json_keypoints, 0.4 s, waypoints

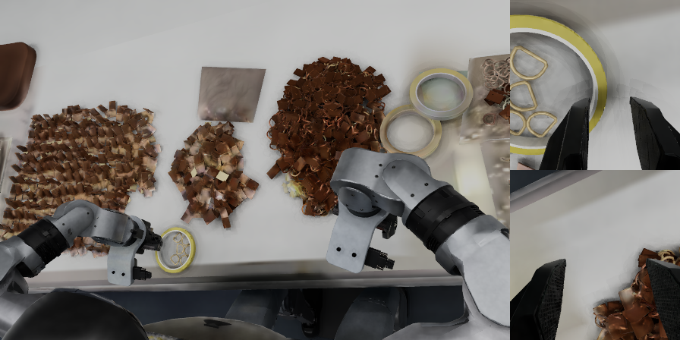R 203 -145 87, -21 5 -98, 26 97 -1, 49. L 145 289 20, -10 16 -98, 4 99 15, 24. Camera 133 -208 705, 23 38 -90, 11 -93 -36
{"right": {"points": [229.1, -150.6, 203.8, 194.6, -178.2, 87.0, 212.2, -111.4, 86.4]}, "left": {"points": [157.0, 269.6, 138.2, 146.3, 310.4, 23.7, 144.5, 266.7, 16.8]}}

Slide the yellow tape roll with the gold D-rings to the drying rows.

{"right": {"points": [229.2, -150.8, 203.8, 194.6, -178.9, 87.0, 212.5, -111.0, 86.4]}, "left": {"points": [155.9, 297.0, 136.4, 145.3, 338.9, 22.4, 142.7, 296.2, 15.2]}}
